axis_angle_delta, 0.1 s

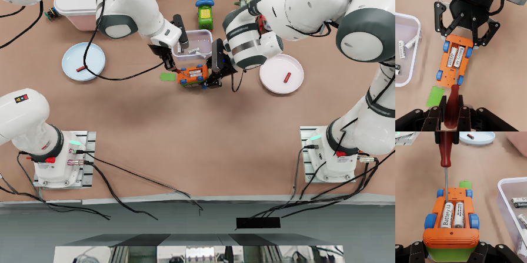R 284 -33 47, 2 72 -69, 100 -3 0, 61. L 278 78 150, -7 -21 -98, -97 -23 12, 23. Camera -242 -14 1030, 28 0 -96, -2 -100 -1

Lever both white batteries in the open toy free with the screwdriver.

right position: 0.0 0.0 0.0; gripper: 2.1
left position: -0.1 0.8 -0.5; rotation: -0.96 0.12 -0.24 4.1; gripper: 0.0
